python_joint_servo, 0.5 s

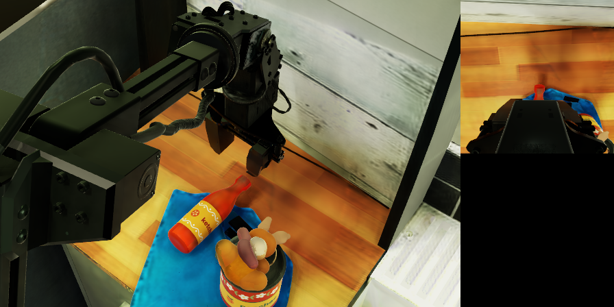R joints 9 26 -2 2 64 13, 379 60 81, 0 0 -100, -10 -100 0, 35. Camera 30 -163 624, 50 34 -80, 56 -83 0
arm.servo_j([0.150, 0.457, -0.029, 0.034, 1.122, 0.220])
arm.gripper.move(0.035)

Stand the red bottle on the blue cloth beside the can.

arm.servo_j([0.153, 0.482, -0.021, 0.030, 1.106, 0.226])
arm.gripper.move(0.036)
